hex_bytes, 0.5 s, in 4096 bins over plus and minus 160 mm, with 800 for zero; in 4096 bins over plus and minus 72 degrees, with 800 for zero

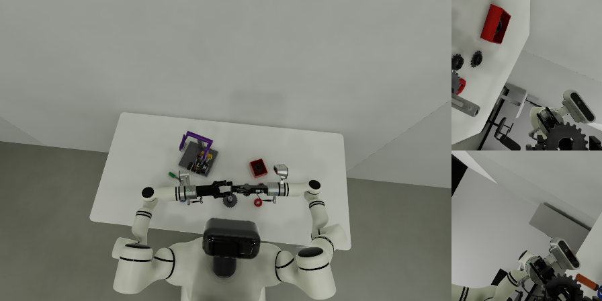R 42 1050 261, -100 0 2, 1 86 51, 28. L 18 1049 261, 99 6 10, 1 -92 40, 58. Camera 1282, 1 92 38, 100 -1 0

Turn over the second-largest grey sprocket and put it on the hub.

7D483570F78474C79EFFF7FC7875EE8DE7E1903494
